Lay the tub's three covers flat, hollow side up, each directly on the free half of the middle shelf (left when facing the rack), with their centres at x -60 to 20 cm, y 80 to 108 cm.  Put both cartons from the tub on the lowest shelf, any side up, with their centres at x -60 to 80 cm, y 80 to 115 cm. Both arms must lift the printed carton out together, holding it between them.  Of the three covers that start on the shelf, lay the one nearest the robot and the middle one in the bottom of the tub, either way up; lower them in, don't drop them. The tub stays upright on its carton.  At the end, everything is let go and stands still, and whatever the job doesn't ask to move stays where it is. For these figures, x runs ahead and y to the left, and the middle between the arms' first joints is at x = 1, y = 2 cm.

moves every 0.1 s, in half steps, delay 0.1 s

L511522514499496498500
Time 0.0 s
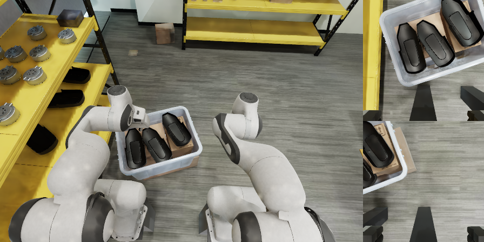C557 R567714365501600499600499495079e559627251 L440714371500600498600500497079e435627258

L520544525495494496500
L542584548493486494496
L560622566490480493500
L578654581490474493490
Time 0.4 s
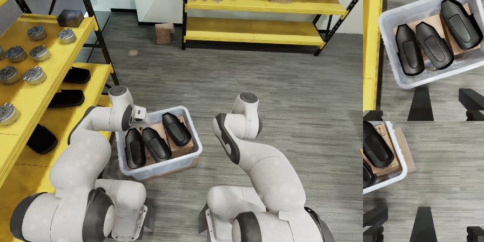C557 R567714365501600499600499495078e559627251 L442717374502600499600498501073e435625263

L587672588490470493500
L591676594492468493488
L592674598493468496495
L592670598497466497488
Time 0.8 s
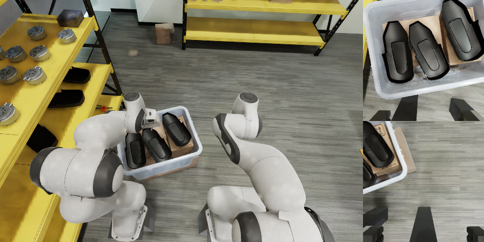C557 R567714365501600499600499495078e559627251 L455742386505600499599495516052e438621294

L594670599501464496500
L593670594503464497489
L592672592504466499500
L589674589506466502488
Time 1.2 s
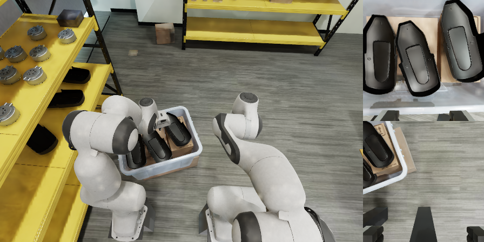C557 R567714365501600499600499495078e559627251 L468764399506600502594493533038e445629323

L585676587509466505500
L578678583511468505500
L572680580511470505505
L561668570510476507500
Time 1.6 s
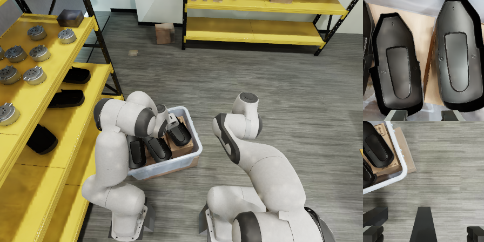C557 R567714365501600499600499495078e559627251 L479784408505600507588492547031e454643343

L549656560509480505500
L532628547507486504500
L519604535506488502500
L507566525506492502500
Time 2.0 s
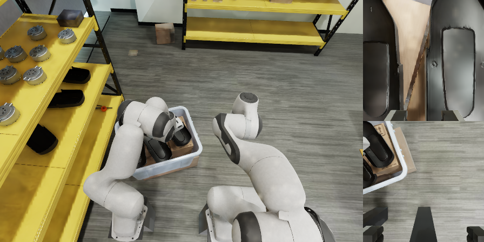C557 R567714365501600499600499495078e559627251 L487805414502599510584493554031e466660354

L501538519504494501500
L500516513504496501500
L502506509
L500506506
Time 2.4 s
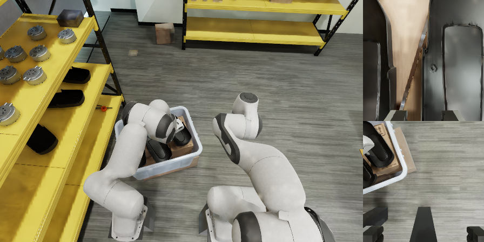C557 R567714365501600499600499495078e559627251 L487811416502599511583492555031e468667357

L499506504
L499508502
L500508500
L500508500
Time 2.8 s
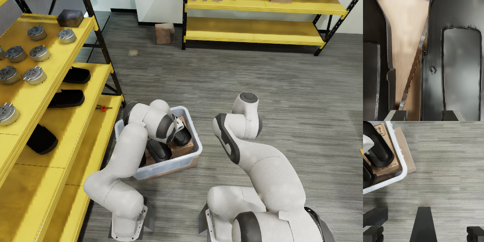C557 R567714365501600499600499495078e559627251 L487811417501599512583492556031e468667356

L500508500
L499504502
hold
hold
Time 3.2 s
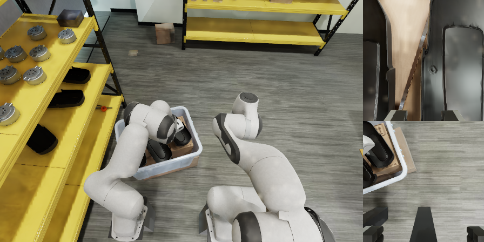C557 R567714365501600499600499495078e559627251 L487812417501599512583492556031e469668357

hold
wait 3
L500516500502498499500
L500534500
L500546500
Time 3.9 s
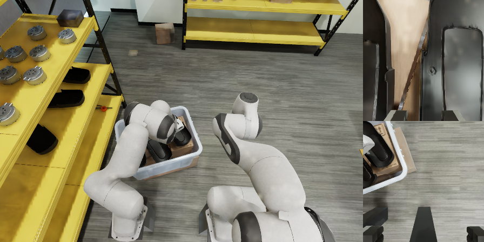C557 R567714365501600499600499495078e559627251 L487812417501599513582492556031e469669357

L502556501
L505558504
L507556506
L508540507
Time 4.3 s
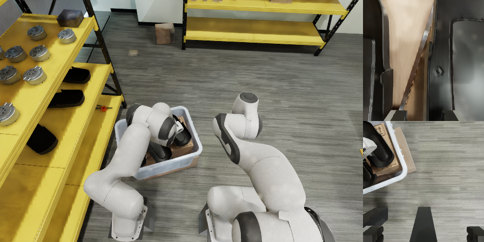C557 R567714365501600499600499495078e559627251 L487819417500599513582492556031e470674359

L508524507
L509510505
L508502502
L508498502
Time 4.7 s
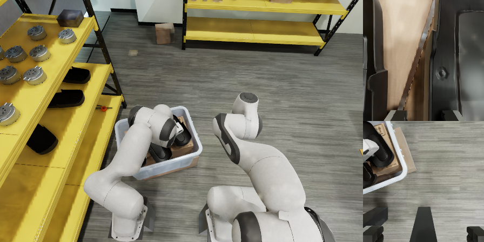C557 R567714365501600499600499495078e559627251 L487823417500599514582492556031e471678360

L506498500
hold
hold
hold
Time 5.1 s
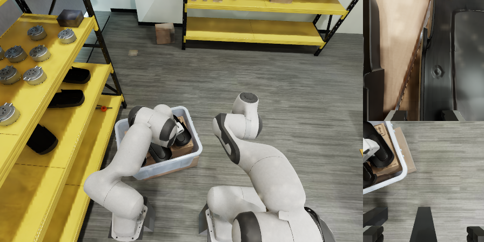C557 R567714365501600499600499495078e559627251 L488823418501599514582491556031e471678360

hold
hold
hold
hold
hold
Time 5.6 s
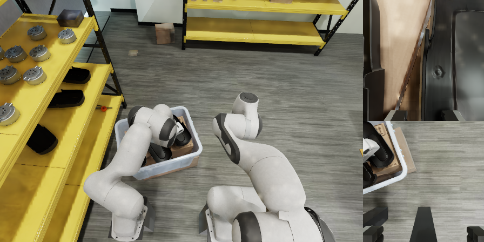C557 R567714365501600499600499495078e559627251 L488823418501599514582491557031e471678360

hold
hold
L501500498502500501469
L498500499502500501469
L499500498500500500483
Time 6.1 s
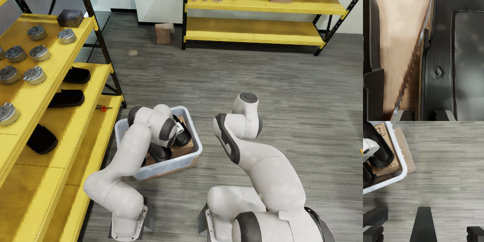C557 R567714365501600499600499495078e559627251 L488823418502599514582491557011e470678360

L499500498500500500495
L497500497500500500495
L497500497500500500495
L497494497
L495486496
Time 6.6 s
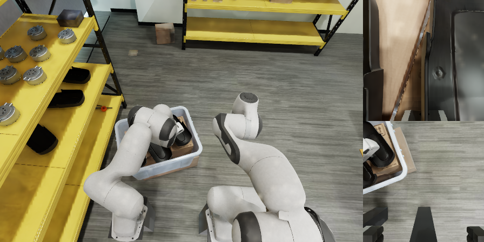C557 R567714365501600499600499495078e559627251 L488823418502599515582490557005e470678360

L488470490499500496495
L482454484
L457436469493502494495
L436418454490504493495
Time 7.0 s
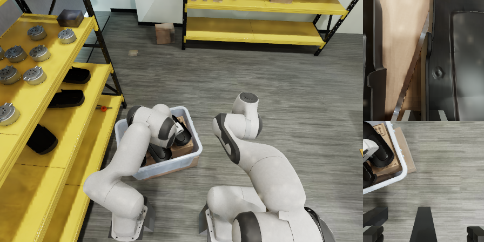C557 R567714365501600499600499495078e559627251 L487822417503599515581489558005e468677361

L406406437484508491495
L381402421479508492495
L362404409477510493495
L349410403474510495495
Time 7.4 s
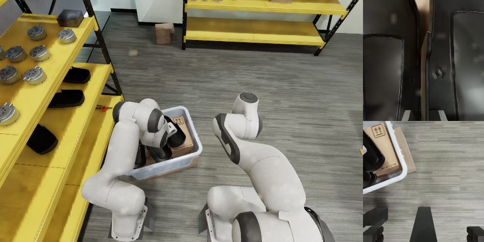C557 R567714365501600499600499495078e559627251 L474814409507599508581490558005e455667361

L347416403476510495495
L348420407479508494495
L348422414483508493495
L348422420487506494495
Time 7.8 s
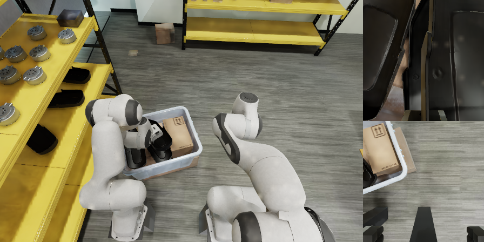C557 R567714365501600499600499495078e559627251 L447805395510599496581494558005e431654355

L347420426492506493495
L345418431495506494495
L346416436500504494495
L345416438502504494495
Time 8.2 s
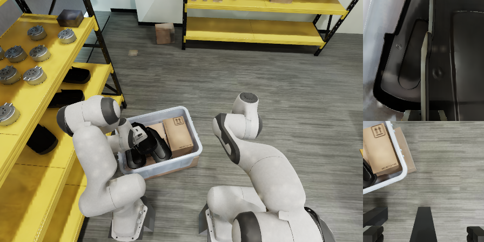C557 R567714365501600499600499495078e559627251 L426798387514599494581492558005e416647346

L345416438506502493495
L345418438508502494495
L348420435510500495495
L351424433510498493495
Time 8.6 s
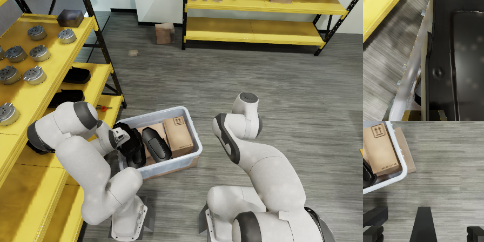C557 R567714365501600499600499495078e559627251 L401789379518598498579486559005e402640330

L355428426514496494495
L358432423516494494495
L366438410518494495495
L373446400520492495495
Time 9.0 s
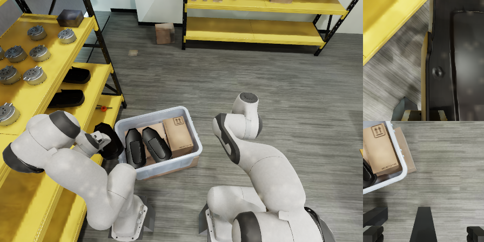C557 R567714365501600499600499495078e559627251 L377781369521597509576478561005e395635313

L388458384522490496495
L402470371523490499495
L426484353523488500495
L444496342522488502495
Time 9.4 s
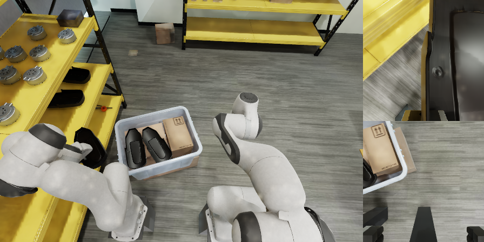C557 R567714365501600499600499495078e559627251 L358777351521595523571469563005e392633297

L463504337520484504495
L471510335518482503495
L477516337515480505495
L480518340515478506495
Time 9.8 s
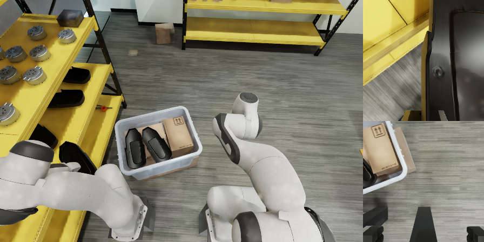C557 R567714365501600499600499495078e559627251 L351778325516593534565464567005e393633282

L480518342515476506495
L479518344513472506495
L475516343511470505495
L470514341509466505495
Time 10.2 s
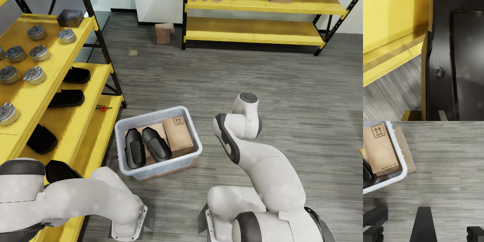C557 R567714365501600499600499495078e559627251 L348780298507592539556464574005e396633269

L460506340507464504495
L451500342507462504495
L442492341505460504495
L438488342505458504495
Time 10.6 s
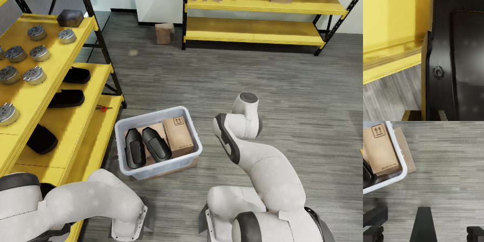C557 R567714365501600499600499495078e559627251 L344781272496592539541466585005e400634261

L434484341504456501495
L430482342502452501495e487518480
L425480343500450500495e478522481
L421480343498448499495
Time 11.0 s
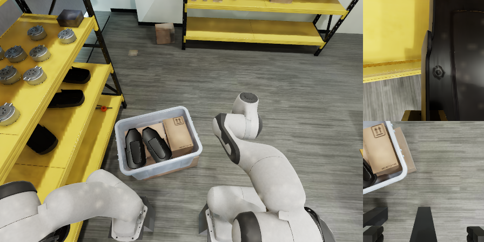C557 R567714365501600499600499495078e559627251 L336777243484593533517469594005e401636256

L416480346497448497495
L412482347497446497495
L412488345497446497495
L411494341495448494495
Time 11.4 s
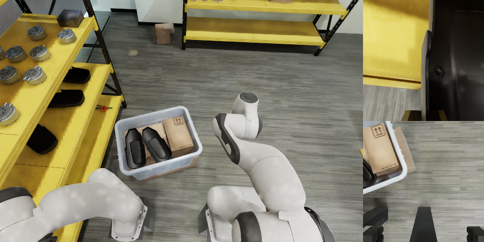C557 R567714365501600499600499495078e559627251 L326773219475594523489474596005e398640253

L415506348495452494495
L419516357493454494495
L429532385495464494495
L439544409495472494495
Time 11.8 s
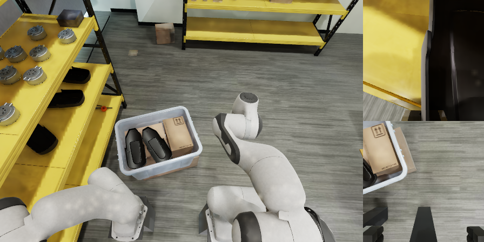C557 R567714365501600499600499495078e559627251 L317773199472595513467477591005e393645249

L455544441497482495495
L466540461497490495495
L474530476497496497495
L480520484
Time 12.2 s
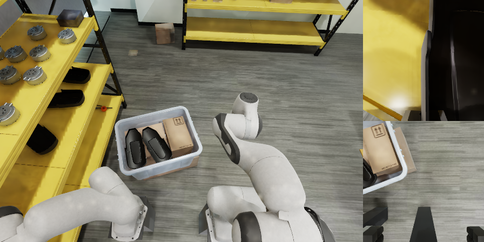C557 R567714365501600499600499495078e559627251 L313780191472595510457478588005e388653245

L483508487
L484500489
L484494491
L484494491
